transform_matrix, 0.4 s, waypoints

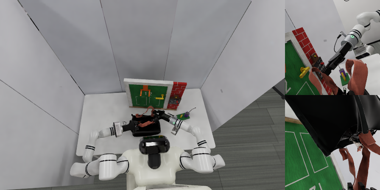R 377 -52 264, 58 79 -18, -71 60 36, 14. L 284 76 267, 27 -91 -30, -90 -13 -41, 14. Camera -85 50 1371, 49 -1 -87, -6 -100 -2
right matrix: -0.391 -0.714 0.581 0.377 0.079 0.602 0.794 -0.052 -0.917 0.356 -0.179 0.264; gripper: 0.014
left matrix: -0.338 -0.902 0.270 0.284 -0.382 -0.131 -0.915 0.076 0.860 -0.412 -0.300 0.267; gripper: 0.014

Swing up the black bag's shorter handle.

right matrix: -0.328 -0.765 0.555 0.358 0.079 0.563 0.823 -0.046 -0.941 0.314 -0.124 0.258
left matrix: -0.333 -0.903 0.270 0.285 -0.389 -0.129 -0.912 0.075 0.859 -0.409 -0.308 0.267; gripper: 0.000
